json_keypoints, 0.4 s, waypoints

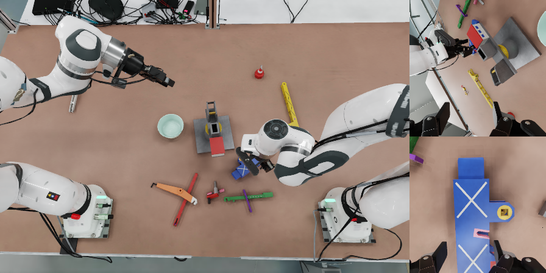R 181 -187 32, 2 0 -100, 82 58 1, 68. L 373 162 334, -15 -78 -61, 49 47 -73, 62. Camera -124 9 1060, 38 3 -93, 2 -100 -3
{"right": {"points": [179.3, -187.1, 152.4, 145.4, -212.3, 31.8, 217.3, -161.6, 33.1]}, "left": {"points": [391.3, 255.2, 407.2, 393.0, 180.9, 304.5, 352.9, 142.3, 364.2]}}

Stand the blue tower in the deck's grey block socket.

{"right": {"points": [181.4, -181.2, 135.9, 146.3, -206.6, 15.6, 218.5, -155.9, 16.2]}, "left": {"points": [392.0, 254.9, 407.6, 393.7, 180.7, 304.7, 353.5, 141.9, 364.8]}}
